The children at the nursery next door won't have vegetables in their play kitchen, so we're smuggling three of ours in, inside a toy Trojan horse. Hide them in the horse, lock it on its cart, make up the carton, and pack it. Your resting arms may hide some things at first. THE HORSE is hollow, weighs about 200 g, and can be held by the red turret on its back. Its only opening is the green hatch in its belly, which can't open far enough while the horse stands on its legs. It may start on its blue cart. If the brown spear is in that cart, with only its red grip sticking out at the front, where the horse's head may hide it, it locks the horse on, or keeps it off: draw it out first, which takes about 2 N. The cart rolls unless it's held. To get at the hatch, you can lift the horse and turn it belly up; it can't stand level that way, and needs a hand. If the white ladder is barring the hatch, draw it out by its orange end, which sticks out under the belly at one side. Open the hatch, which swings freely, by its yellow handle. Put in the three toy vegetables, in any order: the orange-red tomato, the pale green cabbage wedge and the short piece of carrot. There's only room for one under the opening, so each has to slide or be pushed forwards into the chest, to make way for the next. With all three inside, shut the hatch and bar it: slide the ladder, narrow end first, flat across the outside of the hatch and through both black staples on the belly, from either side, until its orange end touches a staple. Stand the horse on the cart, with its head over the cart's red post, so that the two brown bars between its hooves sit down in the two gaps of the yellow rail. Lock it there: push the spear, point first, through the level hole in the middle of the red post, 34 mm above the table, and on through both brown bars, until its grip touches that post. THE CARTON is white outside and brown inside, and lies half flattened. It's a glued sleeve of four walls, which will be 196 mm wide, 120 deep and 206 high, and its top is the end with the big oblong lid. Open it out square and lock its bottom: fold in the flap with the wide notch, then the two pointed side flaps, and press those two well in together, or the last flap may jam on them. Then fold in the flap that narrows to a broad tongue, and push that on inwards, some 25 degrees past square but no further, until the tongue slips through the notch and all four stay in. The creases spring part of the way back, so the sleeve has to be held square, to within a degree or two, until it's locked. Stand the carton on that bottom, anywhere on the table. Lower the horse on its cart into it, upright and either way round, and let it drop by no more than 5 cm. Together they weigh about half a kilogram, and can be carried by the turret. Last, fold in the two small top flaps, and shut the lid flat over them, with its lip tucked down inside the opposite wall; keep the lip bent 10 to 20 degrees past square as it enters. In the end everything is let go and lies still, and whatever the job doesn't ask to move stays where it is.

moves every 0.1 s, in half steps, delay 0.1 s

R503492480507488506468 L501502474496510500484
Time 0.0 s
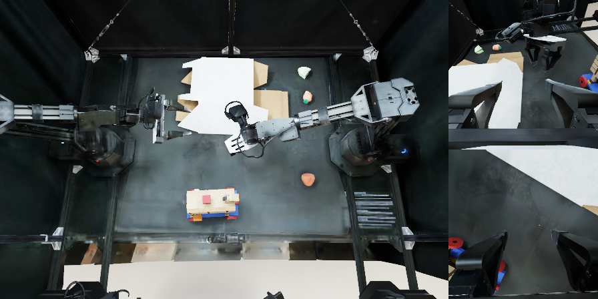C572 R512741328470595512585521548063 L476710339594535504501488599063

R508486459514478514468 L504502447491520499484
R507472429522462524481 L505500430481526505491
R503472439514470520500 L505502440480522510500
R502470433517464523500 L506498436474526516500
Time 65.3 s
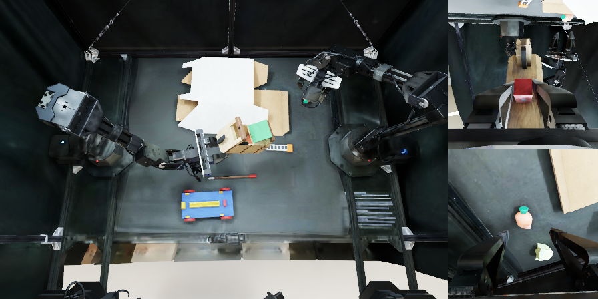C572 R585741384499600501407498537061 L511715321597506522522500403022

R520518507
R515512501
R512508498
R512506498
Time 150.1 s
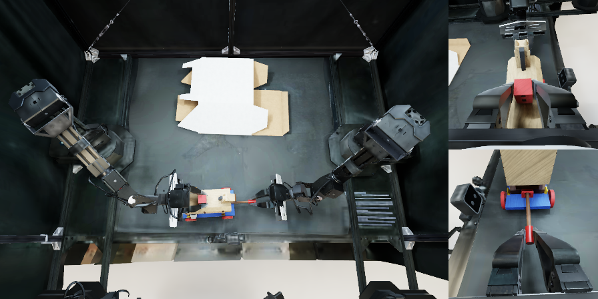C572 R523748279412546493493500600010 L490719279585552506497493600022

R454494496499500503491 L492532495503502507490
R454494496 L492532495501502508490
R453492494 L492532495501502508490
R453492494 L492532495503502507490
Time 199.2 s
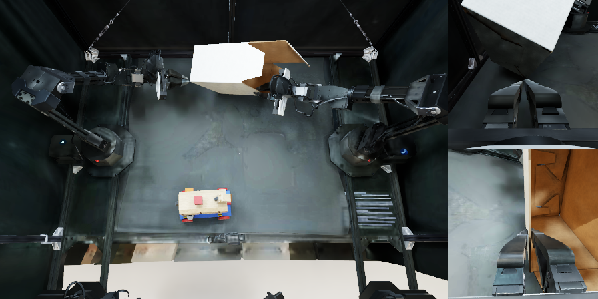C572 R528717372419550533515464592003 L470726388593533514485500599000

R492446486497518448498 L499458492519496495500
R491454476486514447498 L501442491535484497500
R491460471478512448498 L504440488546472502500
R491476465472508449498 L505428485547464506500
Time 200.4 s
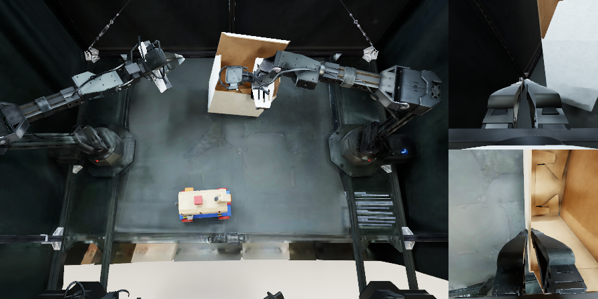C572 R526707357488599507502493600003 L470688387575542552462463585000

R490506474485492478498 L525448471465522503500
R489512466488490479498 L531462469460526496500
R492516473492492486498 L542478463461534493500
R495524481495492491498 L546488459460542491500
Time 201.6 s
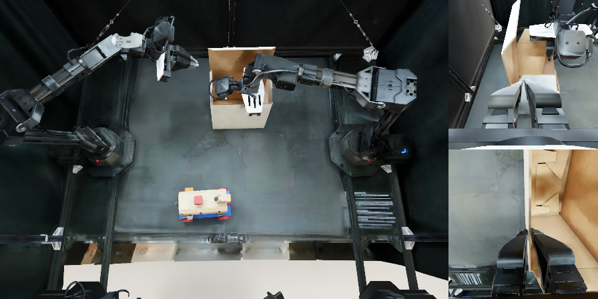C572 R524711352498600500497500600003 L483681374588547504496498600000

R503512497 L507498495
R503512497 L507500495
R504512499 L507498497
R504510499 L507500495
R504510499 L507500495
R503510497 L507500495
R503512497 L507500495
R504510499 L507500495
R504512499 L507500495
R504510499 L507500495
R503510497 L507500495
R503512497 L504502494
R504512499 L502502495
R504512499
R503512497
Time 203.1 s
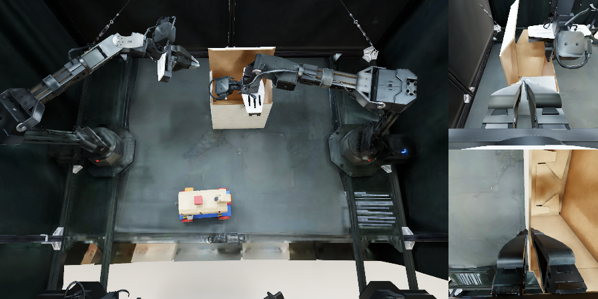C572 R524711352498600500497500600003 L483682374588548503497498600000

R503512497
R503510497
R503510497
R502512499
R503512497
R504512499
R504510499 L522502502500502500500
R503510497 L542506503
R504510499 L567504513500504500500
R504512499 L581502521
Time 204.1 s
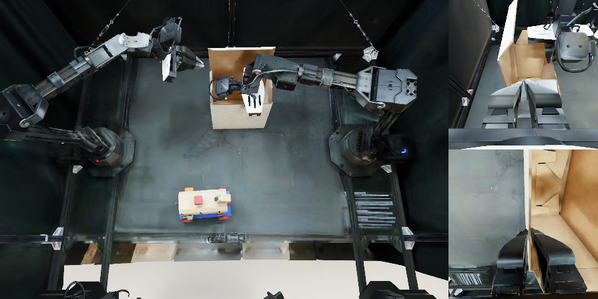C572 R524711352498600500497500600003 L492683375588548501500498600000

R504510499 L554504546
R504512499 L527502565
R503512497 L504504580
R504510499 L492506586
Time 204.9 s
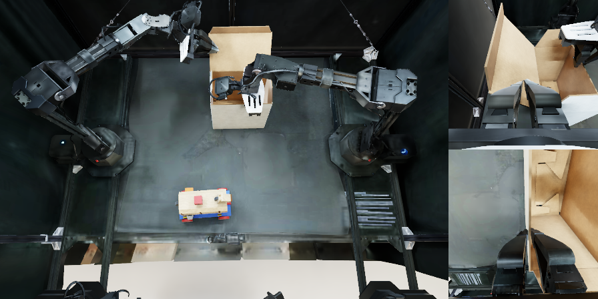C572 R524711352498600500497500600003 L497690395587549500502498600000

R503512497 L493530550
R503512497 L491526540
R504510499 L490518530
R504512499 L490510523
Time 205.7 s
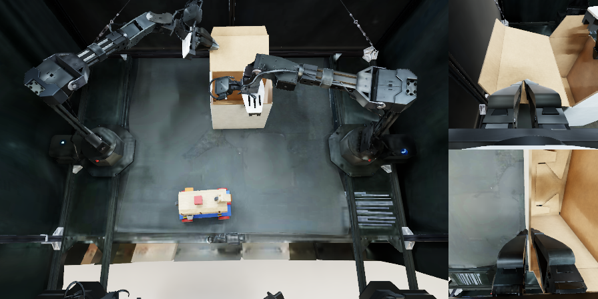C572 R525711352498600500497500600003 L497697402587549500501499600000

R504510499 L487430443502498510500
R503510497 L490406418504500511500
R503512497 L497414403506502517500
R504512499 L502430399507502523500
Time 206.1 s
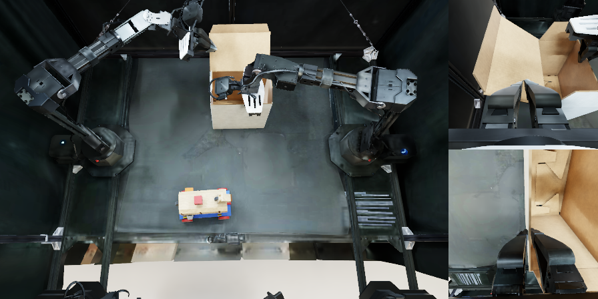C572 R525712352498600500497500600003 L496687390582557500500501600000

R504510499 L511462393505500530500
R503512497 L517486393506500534500
R503512497 L514516418505502530500
R501510497 L508536443505502526500
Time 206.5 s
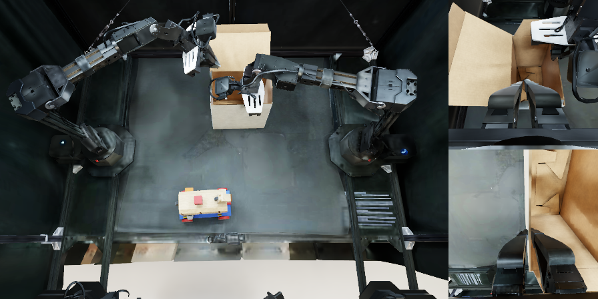C572 R525712352498600500497500600003 L500685371568573499501500600000

R503512497 L488546479505498518500
R504510499 L475546490502496512500
R501510497 L456532495500496504500
R504512499 L445508497501496497500
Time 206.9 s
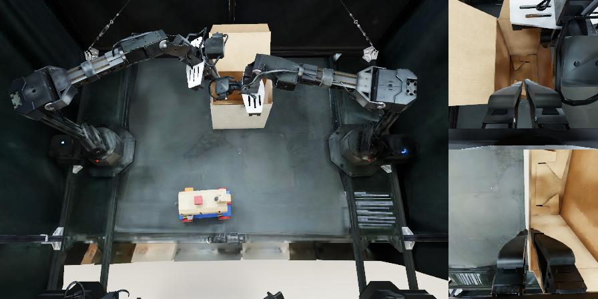C572 R525712352498600500497500600003 L496694367561579500502499600000

R504510499 L438498500502498493500
R501510497 L438498504501496491500
R502510499 L441502507500494489500
R501510497 L445506506500494489500
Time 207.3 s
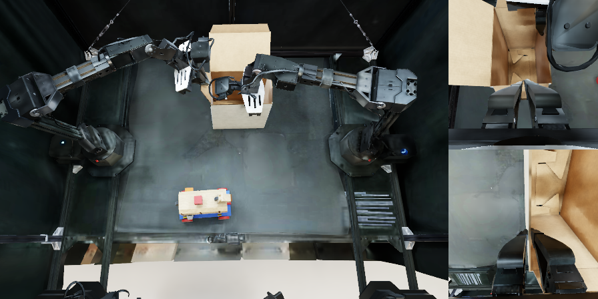C572 R525712352498600500497500600003 L487694366565576500502498600000

R502510499 L453508507500496489500
R502510499 L460514507498496490500
R503510497 L472512506499496492500
R503510497 L479510506498496494500
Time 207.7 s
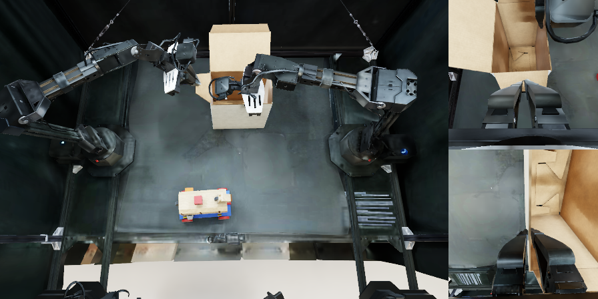C572 R525712352498600500497500600003 L482696367569572500502498600000

R502510499 L486506503
R504510499 L489504504
R504506499 L484488504500496494500
R503504497 L476470505500496489500
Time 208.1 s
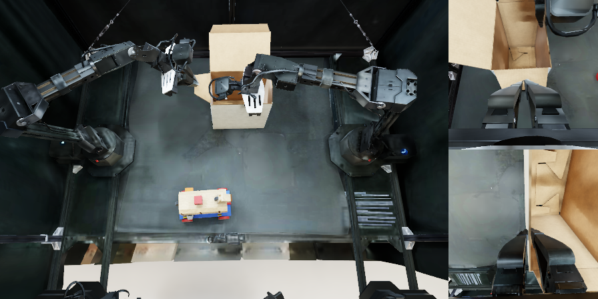C572 R525712352498600500497500600003 L481695367570571500502498600000

R504502499 L460456502499496479500
R501502497 L448452498499496475500
R504506499500498496530 L435486497499496475500
R501504497499498498530 L429522493496496478500
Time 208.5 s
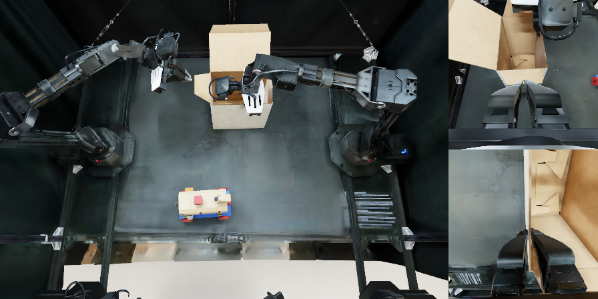C572 R525712352499600500497500600019 L472689366580560501502496600000

R502488499501498497521 L436538494495496481500
R502470499 L445538495494494483500
R497448499 L462530495494496489500
R494430496501498504500 L473524497493496494500
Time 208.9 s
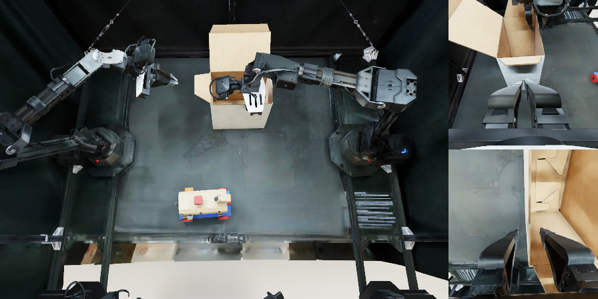C572 R526708352501600500497500600031 L464693366585553501501496600000

R478436465500498511516 L486516497494498496500
R465448436499498513516 L490512497
R453462404498496518509 L494508500
R447470394500496522500 L496508501
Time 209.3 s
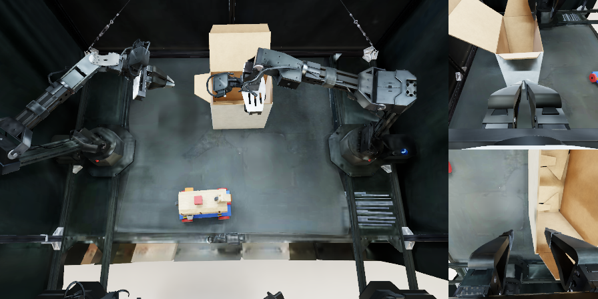C572 R521699344495600500497500600046 L463694365586551500501497600000

R444476393498498522500 L496508501
R445478395498498524500 L496508500
R445484395498498522500 L496508500
R445490395500498522500 L496510501
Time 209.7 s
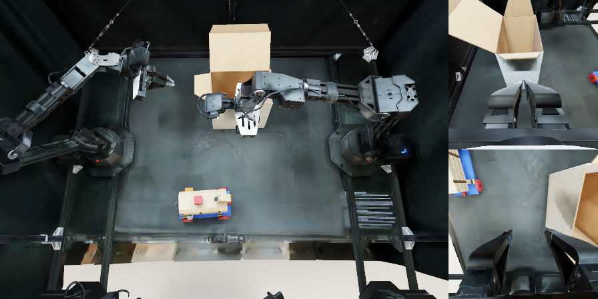C572 R511697323481598499496500600046 L463694365586551501501497600000

R443498395500496523500 L496508501
R444508397500498522500 L496508500
R446516396498498522500 L496510501
R447520398498498524500 L496510501
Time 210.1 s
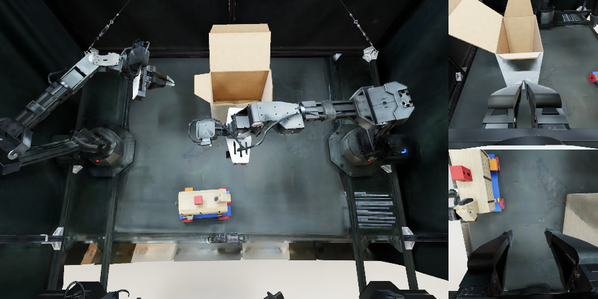C572 R504699308471596498495501600046 L463694365586551501501497600000

R447526400500496523500 L496510501
R449532400500496522500 L496508501
R452534407499498520500 L496508501
R455528410499498520500 L496508501
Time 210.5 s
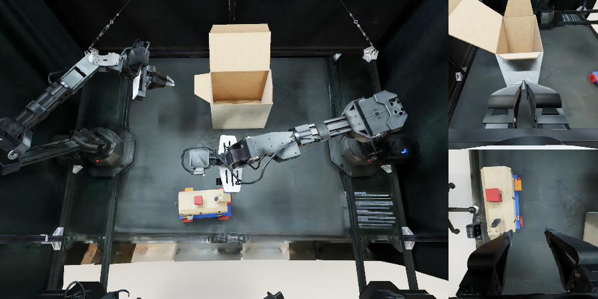C572 R495705291460592497494500600046 L463694365586551501501497600000

R460518423498498518500 L496510501
R464512434500498517500 L496508501
R472502455499498513500 L496508501
R479498467500498511500 L497506499
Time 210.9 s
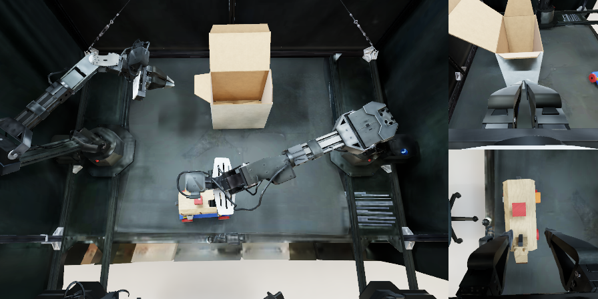C572 R490711279453588497493500600046 L463694365586551501501498600000

R485492484498500507500 L498506501
R491488488 L498506501
R493486492 L498506501
R495486493 L496506501
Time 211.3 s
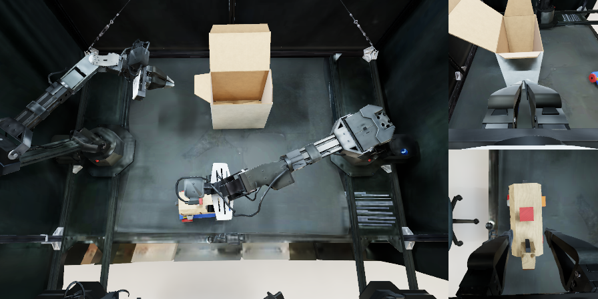C572 R489711278452588497493500600046 L463694365586551500501498600000

R495486493 L498506501
R495486493 L498506501
R495486493 L498506501
R495486493 L498506501
R495488493 L498506501
R496490495 L498506501
R496490495 L496506501
R497490497 L498506501
R496490495 L498506501
R497492497 L498504501
R497492497 L498504501
R497492497 L498506501
R497492497 L498506501
R497492497 L498504501
R499492496 L498506501
R499490496 L496506501
R497492499 L498504501
R499492496 L498504501
R497492497 L498506501
R497492497 L498504501
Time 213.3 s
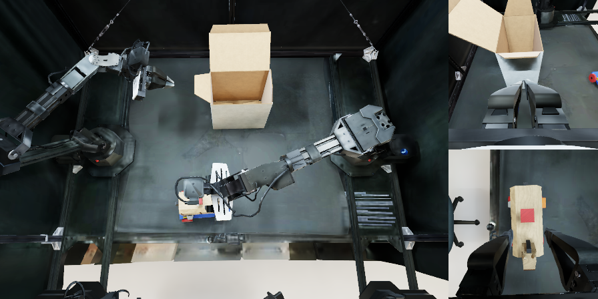C572 R488710277451587496493500600046 L463694365586551500501498600000

R499494496 L498506501
R499496498 L498504501
L498506501
L497506503
R494508496 L498506501
R487518499 L498506501
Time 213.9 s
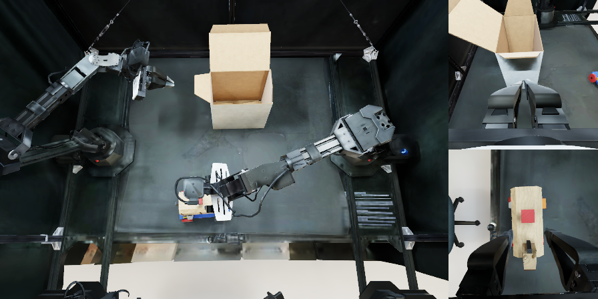C572 R488710277450587496493501600046 L463694365586551500501498600000

R478532498 L496506501
R472538500 L498506501
R473534502 L498506501
R477528507 L498506501
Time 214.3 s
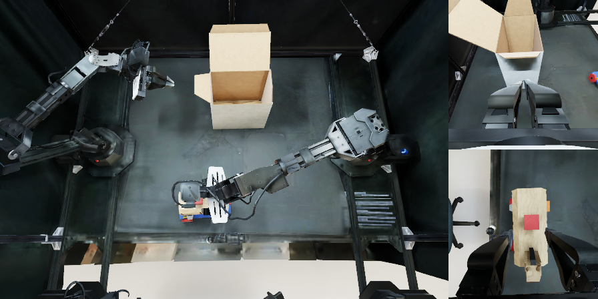C572 R485716276451587496493500600046 L463694365586551500501498600000

R480520510 L498504501
R484514508 L496504501
R486508509 L498504501
R488504509 L498506501
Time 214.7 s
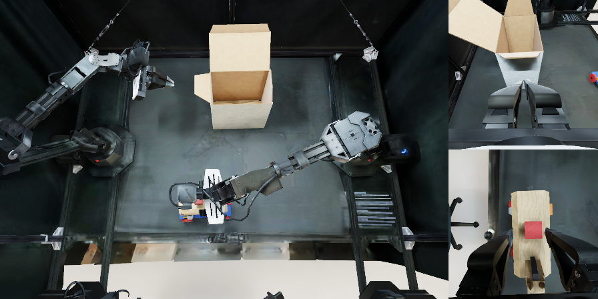C572 R483720276451587496493501600046 L463694365586551500501498600000

R492500507 L498506501
R493498509 L496506501
R495496508 L498506501
R495496508 L496506501
R495496508501502502460 L496506501
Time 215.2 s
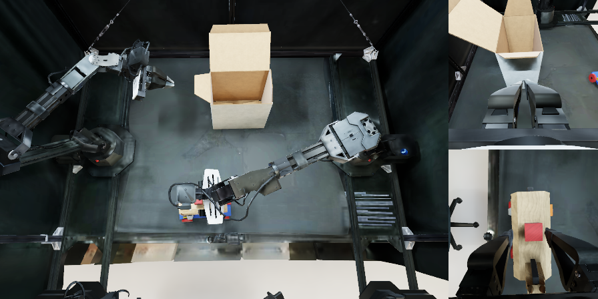C572 R482720276451587496493501600046 L463694365586551500501498600000

R493498511501502502460 L498506501
R495498508501502502467 L498506501
R496498506500502500477 L498506501
R496498506500502500477 L498506501
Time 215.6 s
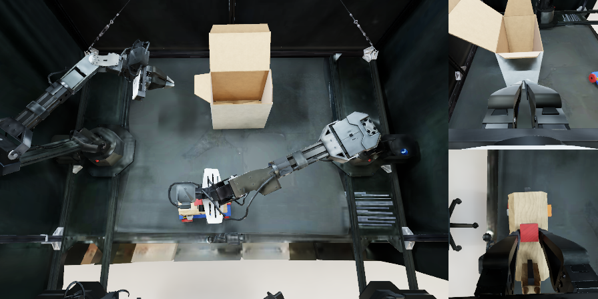C572 R482720276450587496493500600024 L463694365586551500501498600000

R497498508500502500477 L498506501
R497498508 L498506501
R497498508 L498506501
R497498508 L498506501
R497496508 L496506501
R497488508 L496506501
R497478508 L498506501
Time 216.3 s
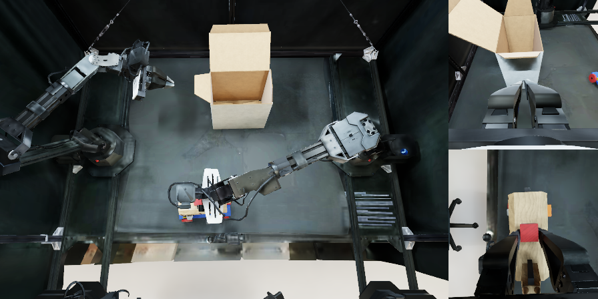C572 R482720276451587497493500600024 L463694365586551500501498600000

R497462508 L498506501
R494448507 L498506501
R507420512 L498506501
R518400519498500507490 L498504501
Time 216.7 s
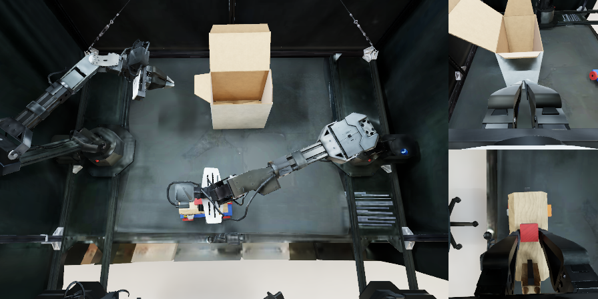C572 R483717276453588498494500600024 L463694365586551500501498600000

R529380532498500507490 L498504501
R534354539496500512490 L498506501
R538354554496502512490 L498506501
R540362566497502510490 L498506501
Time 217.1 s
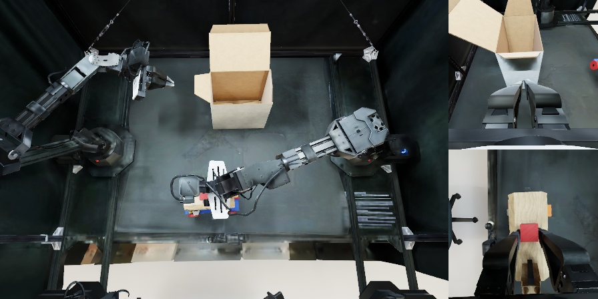C572 R489703280453588498493499600024 L463694365586551500501498600000

R542372578497504508490 L496506501
R542380578497504508490 L498504501
R544382577497502508490 L498506501
R547386574498502507490 L498506501
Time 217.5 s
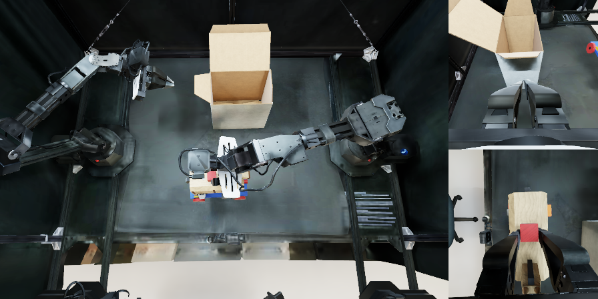C572 R496685294453588498495500600024 L463694365586551500501498600000

R547386572498502507490 L498506501
R547382574499502509490 L498504501
R546386577497502508490 L498504501
R546392583498502507490 L498506501
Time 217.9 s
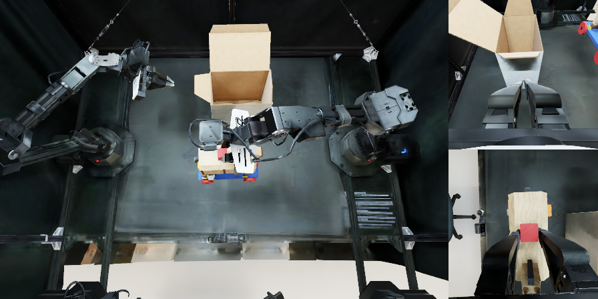C572 R503671306453588498496500600024 L463694365586551500501498600000

R538408595498502507490 L498506501
R533422603498502507490 L498506501
R525442610498502507490 L498506501
R518454615498502507490 L498506501
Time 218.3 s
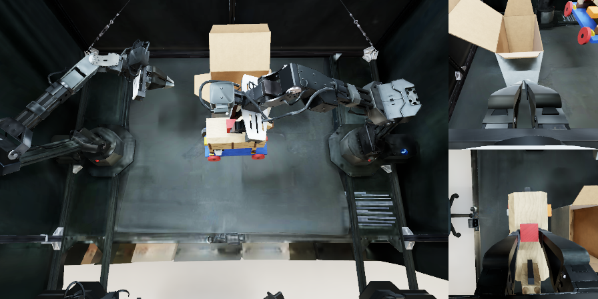C572 R507662323453588498496500600024 L463695365586551500501498600000

R512466617498504507490 L499504503
R510472616498504507490 L499504503
R506478613 L498504501
R503484610 L499504503
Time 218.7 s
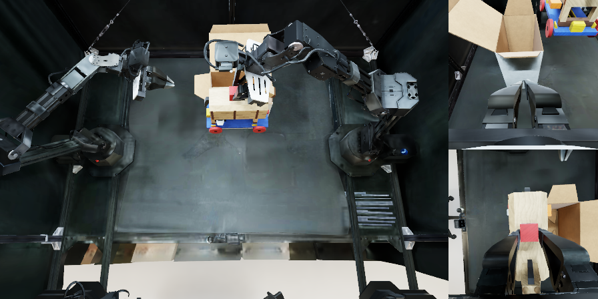C572 R509659341451587499498500600024 L463695365586551500501498600000

R500494603 L499502503
R498498591
R499498575
R500498562
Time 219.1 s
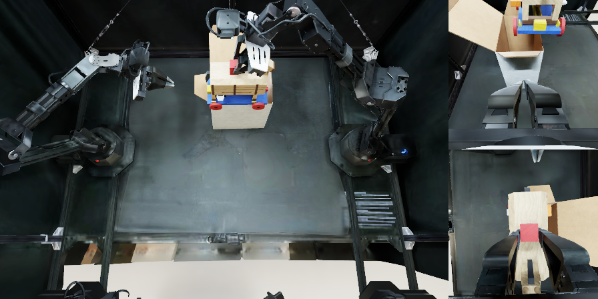C572 R509660358451587499499500600024 L463695365586551501500498600000

R499496549
R501496542
R501496530
R501494521
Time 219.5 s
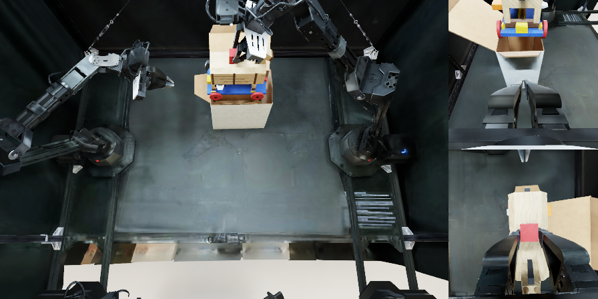C572 R508661366451587499499501600024 L463695365586551501500499600000

R502492512
R502492506
R501492502
R501492502
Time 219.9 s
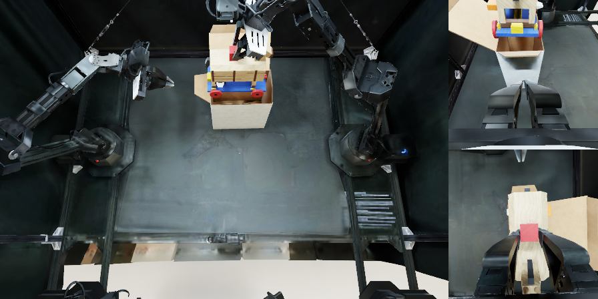C572 R508661367451587499499501600024 L463695365586551501500499600000

R501492502
R501492502
R503492501
R501492502
R501492502
R501492502
R503492501
R501494502
R503492501
R501490502
R501494502
R501492502
R503502503
R503508503
R508514503498498501490
R515510505
R519506504498498505490
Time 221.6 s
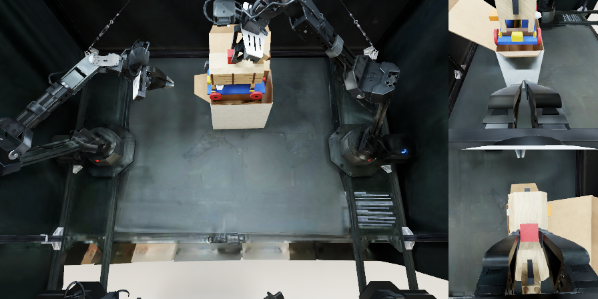C572 R508667368453588497498502600024 L463695365586551501500499600000

R519506504498498505490
R516506503498498505490
R515508501500498506490
R512512498500498506490
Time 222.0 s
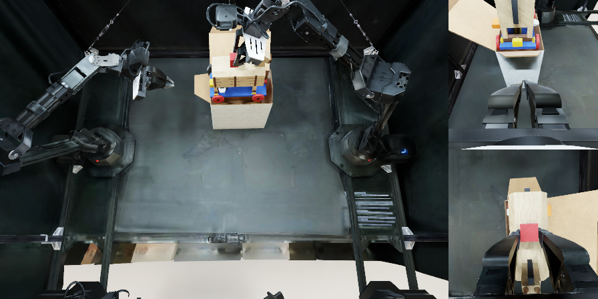C572 R509672368453588496497503600024 L463695365586551501500499600000

R513510499
R512510498
R514510497
R511514496
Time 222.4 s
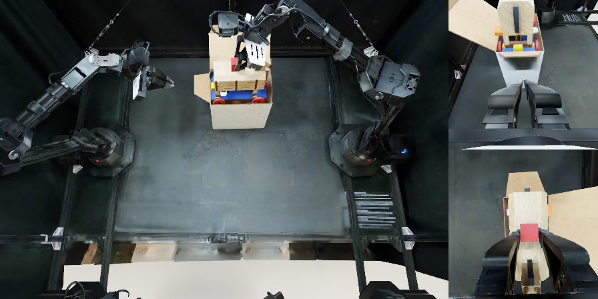C572 R510677368453588496497503600024 L463695365586551501500499600000

R510516498500500506490
R507518497
R506518500
R506512498
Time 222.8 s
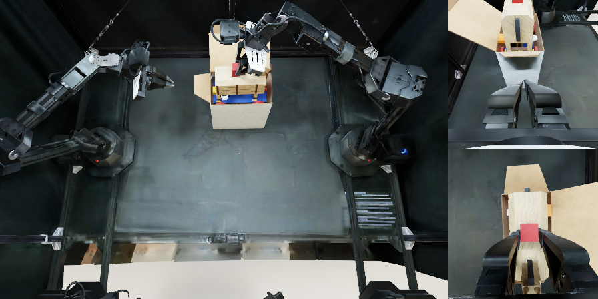C572 R511683368453588496497503600024 L463695365586551501500499600000

R506506498
R506500498
R506492498500500506490
R504486499500500506490
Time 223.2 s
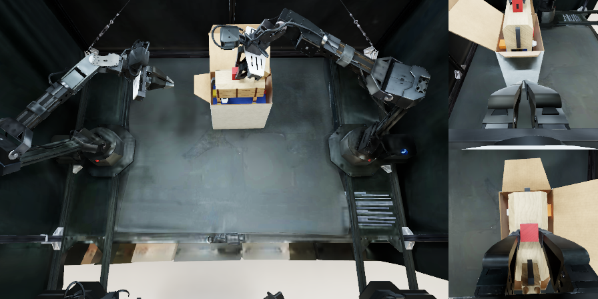C572 R511687368453588496498503600024 L463695365586551501500499600000

R504484499
R504480499
R506482498
R504480500
R506480498
R504480499
R506480498
R504482499
R504480499
R506486498500498506490
R505492496498500507490
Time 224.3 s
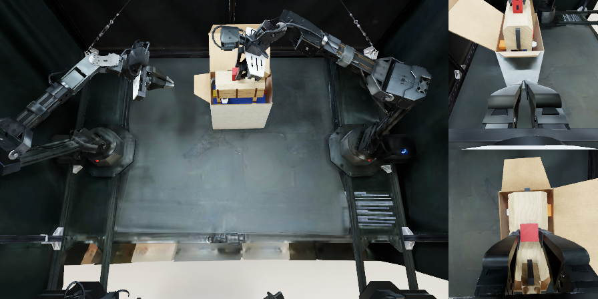C572 R511687368453588496498503600024 L463695365586551501500499600000

R505500496498500507490
R504506494501500508490
R503512492500500506490
R502512495500500506490
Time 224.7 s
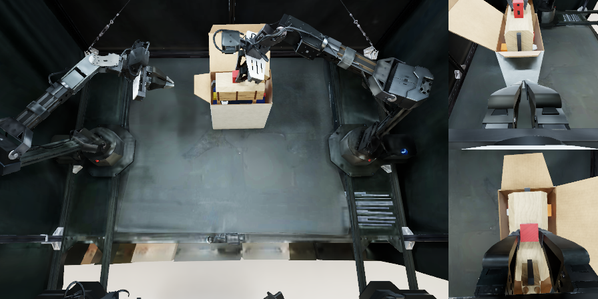C572 R511691367452588497498503600024 L463695365586551501500499600000

R502520493500498506490
R502530493500498506490
R502544493498498507490
R502552493498498507490
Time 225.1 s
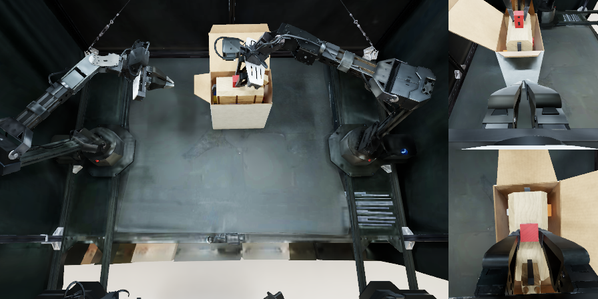C572 R511701367452587496498503600024 L463695365586551501500499600000

R500550496
R501544497
R501532497
R501526497
